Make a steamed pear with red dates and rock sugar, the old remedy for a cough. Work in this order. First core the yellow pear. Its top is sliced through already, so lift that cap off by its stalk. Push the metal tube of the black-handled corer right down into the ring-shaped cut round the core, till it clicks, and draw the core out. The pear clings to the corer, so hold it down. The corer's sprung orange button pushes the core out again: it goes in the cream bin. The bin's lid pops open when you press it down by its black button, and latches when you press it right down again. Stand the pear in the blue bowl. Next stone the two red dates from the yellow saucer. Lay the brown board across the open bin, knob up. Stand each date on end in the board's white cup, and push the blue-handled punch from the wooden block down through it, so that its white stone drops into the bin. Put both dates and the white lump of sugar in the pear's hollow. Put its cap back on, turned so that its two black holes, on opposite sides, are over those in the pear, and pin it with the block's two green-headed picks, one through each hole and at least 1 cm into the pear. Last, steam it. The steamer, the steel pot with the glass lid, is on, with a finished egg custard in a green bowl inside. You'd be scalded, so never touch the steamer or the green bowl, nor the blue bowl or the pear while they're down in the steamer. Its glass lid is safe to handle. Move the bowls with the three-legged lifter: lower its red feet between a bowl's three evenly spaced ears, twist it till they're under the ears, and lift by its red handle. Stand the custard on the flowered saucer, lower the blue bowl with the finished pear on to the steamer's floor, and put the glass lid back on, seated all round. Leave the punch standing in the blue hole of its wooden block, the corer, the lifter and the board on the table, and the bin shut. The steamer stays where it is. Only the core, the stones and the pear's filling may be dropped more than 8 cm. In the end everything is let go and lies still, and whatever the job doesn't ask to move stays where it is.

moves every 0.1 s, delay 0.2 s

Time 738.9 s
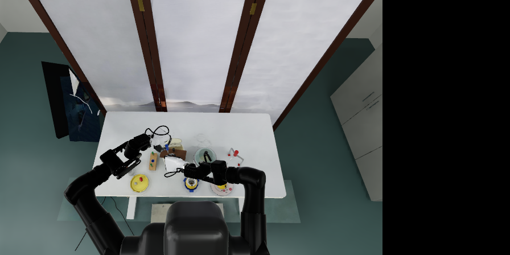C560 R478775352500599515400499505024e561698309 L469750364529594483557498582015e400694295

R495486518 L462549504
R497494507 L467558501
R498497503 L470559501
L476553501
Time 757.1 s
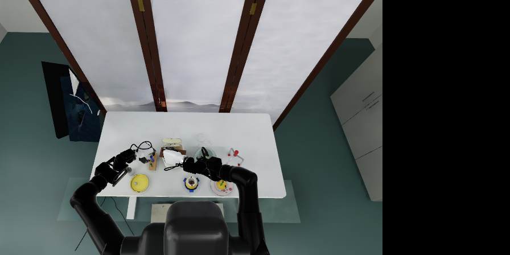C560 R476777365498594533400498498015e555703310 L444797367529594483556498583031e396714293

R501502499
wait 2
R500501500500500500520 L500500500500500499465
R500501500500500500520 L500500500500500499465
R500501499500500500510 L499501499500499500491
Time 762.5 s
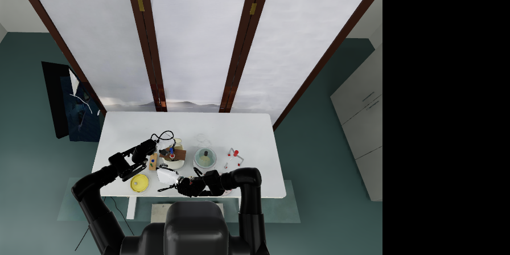C560 R470771337498594533400498498024e556695309 L476762364530594484556497583015e403700299

L499471501
R502498510497500500500 L485476502
R504497520495501500500 L471485503
R508493540493504500500 L459501504
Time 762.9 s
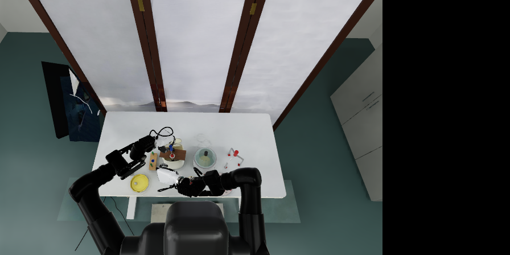C560 R470772337498595532400499498024e556695309 L475752364530594484556496583015e402696297

R509491550490504500500 L454512504
R510489551490505500500 L456535503
R510492545491505500500 L462550503
R505495530494503500500e495512503 L467559500
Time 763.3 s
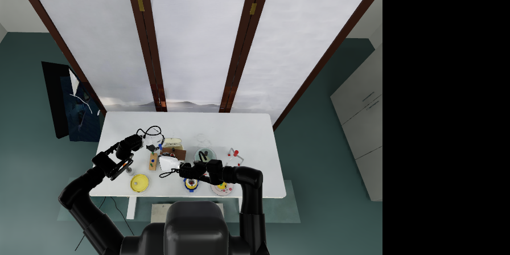C560 R473770352500598519400500501024e558695309 L460754366530594485557495582015e396696292

R502497519496501500500 L470559501
R502502507 L476553501
R500501502 L482547499
R498500499 L491534499
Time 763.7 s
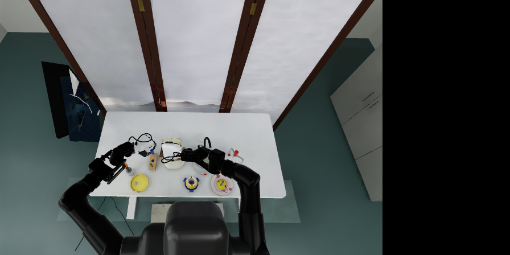C560 R476767363501599511400500505024e556699309 L447776367530594485556495583015e393704290

R498500499 L497525498
R498500499 L501511499
L500504499
hold
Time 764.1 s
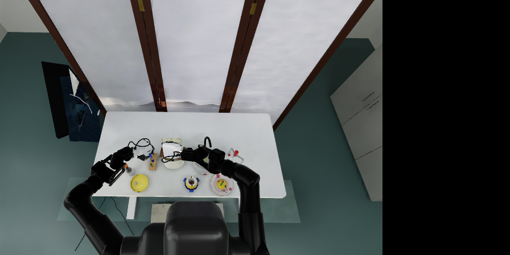C560 R476768364501599510400500505024e556699309 L444788367530594484556496583015e393710291

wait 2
R500512501 L501506500
R500524501 L501511500499500501490
R501529499 L500515499
R500525498 L500515499
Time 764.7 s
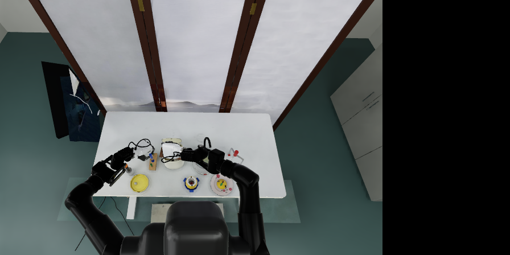C560 R475770364500599511400500505024e555701310 L444790367530594484556496583015e394711292

R500515499 L500515499
R501506499 L500514499
L500508499
L500503499
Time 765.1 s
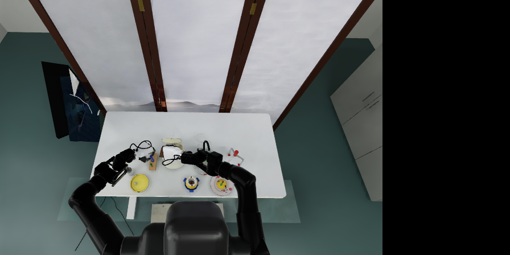C560 R475778363500599510400500505024e554705310 L444795367529594484556497583015e395714293

hold
hold
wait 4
R500500500500500500472 L500500500500500500528
R500500500500500500472 L500500500500500500528
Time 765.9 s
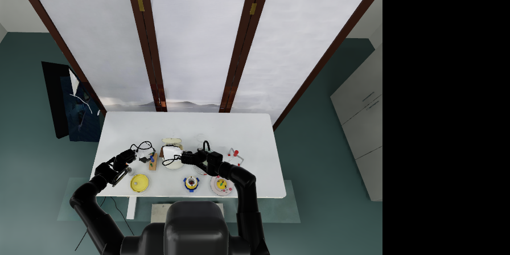C560 R476778363501599510400500505024e554705310 L444797367529594483556497583015e396715293

R500500500500500500490 L500500500500500500517
R500500500500500500490 L500500500500500500505
R500500500500500500490
hold
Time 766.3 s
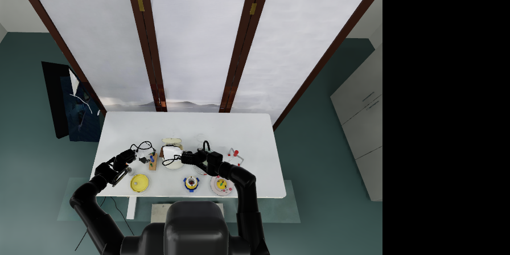C560 R476778363501599510400500505015e554705310 L444797367529594483556497583031e396714293

hold
R499489501 L496488503
R499477503 L492477507
R501473501 L487465499501496500500
R505478497 L483461487501492501500
R516497483 L476466468500486502500
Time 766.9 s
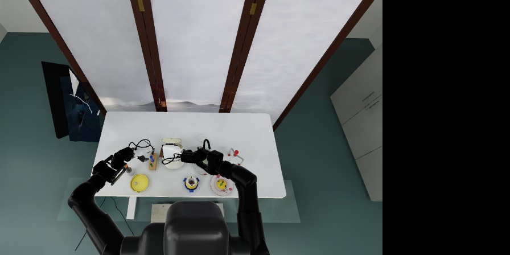C560 R476773363501600510400500505015e555703310 L442791368529594483555498583031e394711291

R525513473 L471473456500481503500
R536528464 L473485455500483502500
R540533460 L478492462500487502500
R541534458 L480501465499487502500
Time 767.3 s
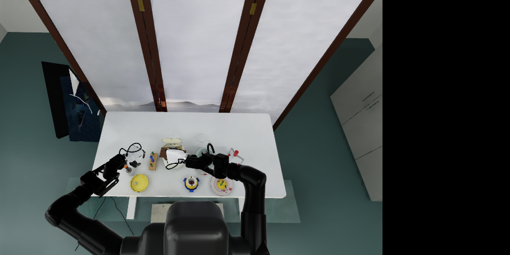C560 R483774355501599511400500504015e564699309 L433780354529595490536499593031e384702277

R540533458 L481505466500487502500
R532529466 L481524466499487502500
R525526473 L481540466499487501500
R513522487 L488551476498492501500
